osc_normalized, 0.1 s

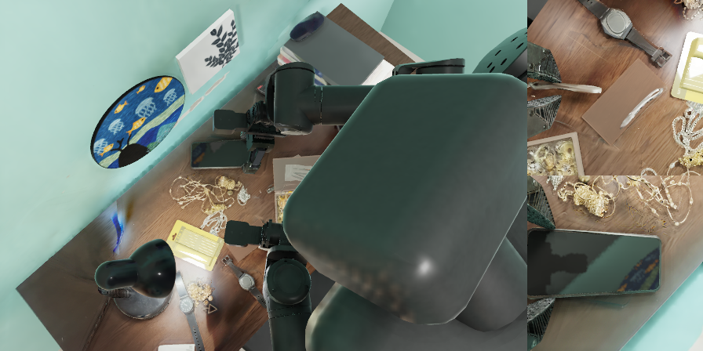R 390 -140 3, 24 23 -94, 67 -74 -1, 79. L 146 -2 33, 2 2 -100, 53 -85 0, 16. Camera 117 103 1018, 18 -22 -96, -77 -64 0

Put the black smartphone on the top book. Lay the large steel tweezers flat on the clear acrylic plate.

[0.003, -0.019, 0.002, 0.003, 0.001, 0.003, 0.06, 0.054, 0.014, 0.016, -0.003, -0.004, 0.113, 1.00]
